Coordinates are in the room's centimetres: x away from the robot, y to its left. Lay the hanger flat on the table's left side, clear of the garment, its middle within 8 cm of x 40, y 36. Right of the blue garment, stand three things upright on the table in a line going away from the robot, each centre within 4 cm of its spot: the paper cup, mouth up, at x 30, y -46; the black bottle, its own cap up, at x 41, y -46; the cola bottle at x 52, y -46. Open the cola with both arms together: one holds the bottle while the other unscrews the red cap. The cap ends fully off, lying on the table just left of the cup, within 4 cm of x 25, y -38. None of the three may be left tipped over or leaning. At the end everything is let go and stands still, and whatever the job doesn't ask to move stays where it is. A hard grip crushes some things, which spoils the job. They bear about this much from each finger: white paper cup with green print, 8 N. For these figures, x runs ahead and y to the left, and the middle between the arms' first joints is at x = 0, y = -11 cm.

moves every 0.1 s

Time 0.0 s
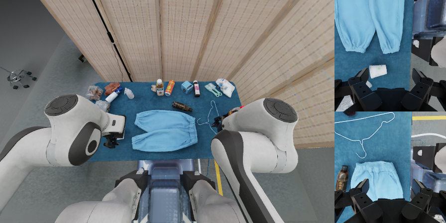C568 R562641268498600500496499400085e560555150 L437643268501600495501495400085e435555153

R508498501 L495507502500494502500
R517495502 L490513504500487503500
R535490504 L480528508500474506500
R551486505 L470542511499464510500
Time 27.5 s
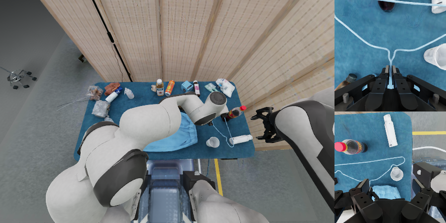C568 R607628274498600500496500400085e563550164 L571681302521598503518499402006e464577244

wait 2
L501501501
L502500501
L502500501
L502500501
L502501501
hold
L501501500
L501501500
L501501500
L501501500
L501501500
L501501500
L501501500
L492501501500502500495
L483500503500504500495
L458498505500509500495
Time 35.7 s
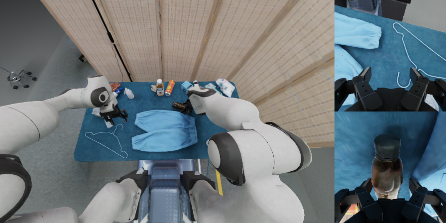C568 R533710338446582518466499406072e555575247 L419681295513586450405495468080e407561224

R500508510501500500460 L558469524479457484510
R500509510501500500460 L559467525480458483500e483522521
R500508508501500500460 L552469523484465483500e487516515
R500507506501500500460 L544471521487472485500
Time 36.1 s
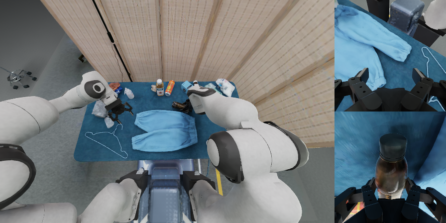C568 R533710340446582519466500406055e555576248 L433675299544574449426497433085e403566228

R500506503500500500460 L531477516492483489500
R500506503500500500460 L520482512495491491500
R500506502500500500460 L514485510497496493500
R500506502 L511486510498498493500
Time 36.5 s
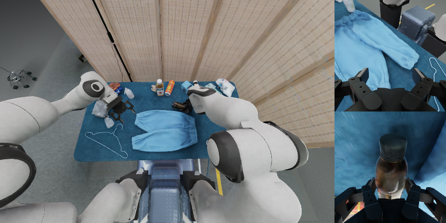C568 R533710340446582520466500406055e555576248 L437673301551571451433496425085e403566229

R500506502 L510486509498499493500
R500506502 L510486509499499493500
R500498502 L508489509499499494500
R500490502 L506493507500500496500
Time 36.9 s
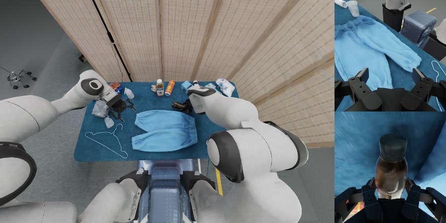C568 R533710340446582520466500406055e555576248 L439670303555568451435498424085e402567230

R502474499 L504497504
R505459496 L502500501
R512440488
R518425479
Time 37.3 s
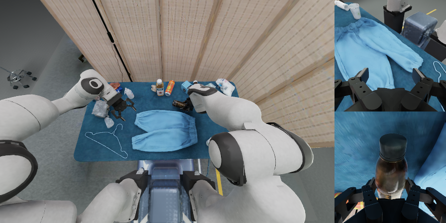C568 R534705342447582521466502406055e556573246 L439670304556566451434499425085e401568230

R518427473
R515435469497500502490
R508454470497500502490
R503471474496500502490
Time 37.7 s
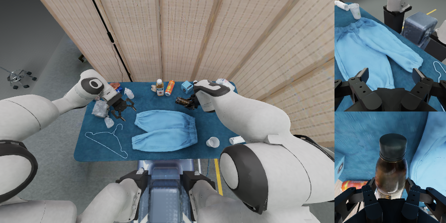C568 R539691340447582523466504406055e558565237 L439670304556566451434499425085e401568231

R499482477495500501490
R498487481495500501490
R498486483496500501490
R498485485496500501490
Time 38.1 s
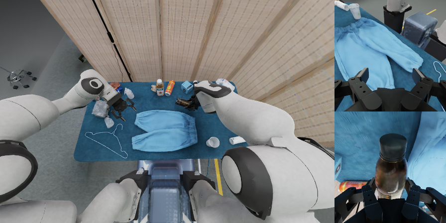C568 R539691337447582521466502406055e558564236 L440670304556566451434500425085e401568231

R498484488
R499486492
R499490495
R499496498
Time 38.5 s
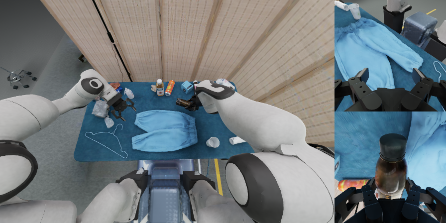C568 R539686334446582519466500406055e558562232 L440669304556566451434500425085e401568230

hold
R500504501
R501504502
R501504503 L500501498
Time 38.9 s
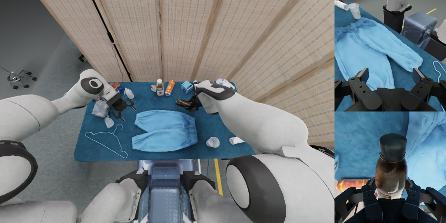C568 R539686333446582519466499406055e558561232 L439669304556567451434500425085e402568230

R501503504
R501503504
R501503504
R501503504
